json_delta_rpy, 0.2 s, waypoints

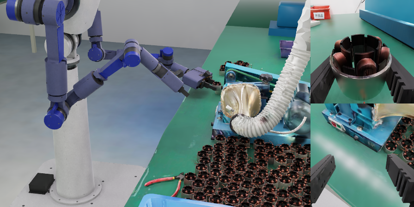R 497 -167 203, 60 37 -70, 53 -85 0, 51. L 608 266 62, 89 -42 -21, -42 -91 0, 40. Base. Camera 669 -1733 842, -16 90 -40, 98 17 0

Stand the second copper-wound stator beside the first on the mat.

{"right": {"position": {"x": 0.1, "y": -0.1, "z": -0.1}, "rotation": {"roll": 0.2, "pitch": 0.5, "yaw": 0.3}}, "left": {"position": {"x": -0.9, "y": 3.5, "z": -0.5}, "rotation": {"roll": 0.4, "pitch": 0.1, "yaw": 0.2}, "grip": 0.00}, "base": {"forward": 0.0, "left": 0.0, "turn_left": 0.1}}
